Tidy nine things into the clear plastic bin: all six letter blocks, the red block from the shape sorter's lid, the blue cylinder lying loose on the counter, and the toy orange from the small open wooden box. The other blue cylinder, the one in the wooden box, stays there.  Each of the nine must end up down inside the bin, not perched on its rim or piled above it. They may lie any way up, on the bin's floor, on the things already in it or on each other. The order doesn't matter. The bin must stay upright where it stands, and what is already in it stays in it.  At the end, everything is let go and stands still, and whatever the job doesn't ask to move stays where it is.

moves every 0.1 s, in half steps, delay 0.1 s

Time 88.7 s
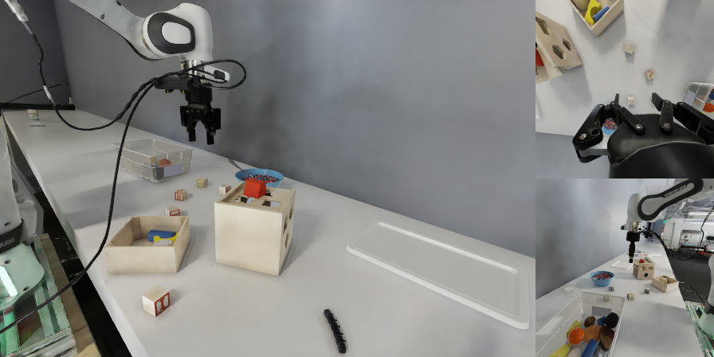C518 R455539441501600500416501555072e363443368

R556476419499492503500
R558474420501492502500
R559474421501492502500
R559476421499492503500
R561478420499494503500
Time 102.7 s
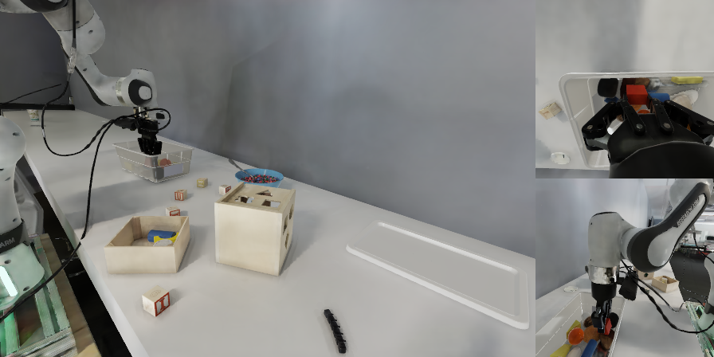C518 R385575509500600500420500560043e367451406

R505506504500500500506
R505500504
R505498504
R504496503
R504498503
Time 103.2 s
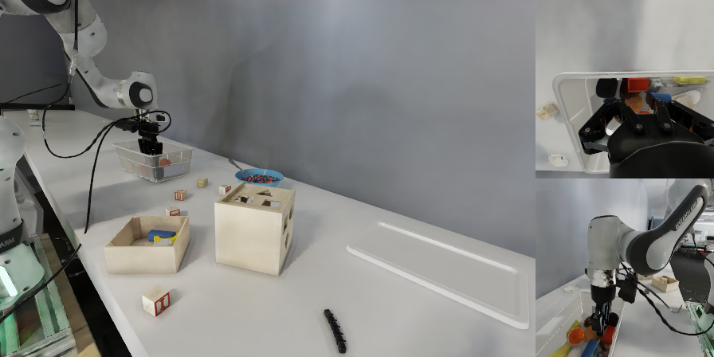C518 R385576510500600500420500560051e368452408

hold
hold
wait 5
R509456495
R517416490
R547382474
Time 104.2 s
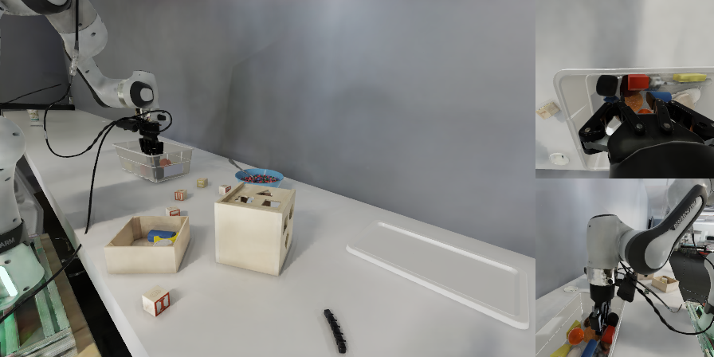C518 R387574511501600500421500561051e368451406

R571362456
R582382445499494503513
R582412441500490504513
R574446443500484504511
R568468449499480507500
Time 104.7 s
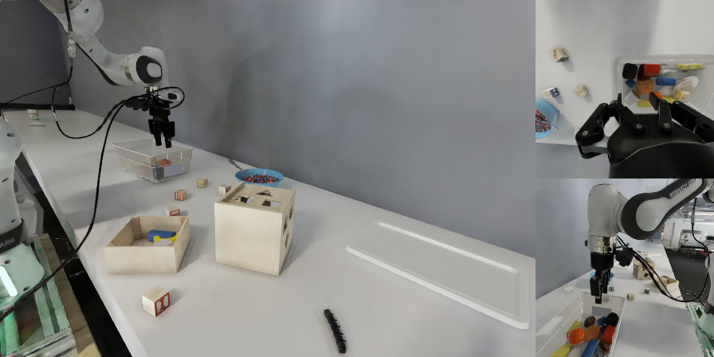C518 R404554504503600500419502559064e368448398

R566484450499476507500
R566492450499474507500
R569498450501472506500
R566504450501470506500
R564518451501470506500
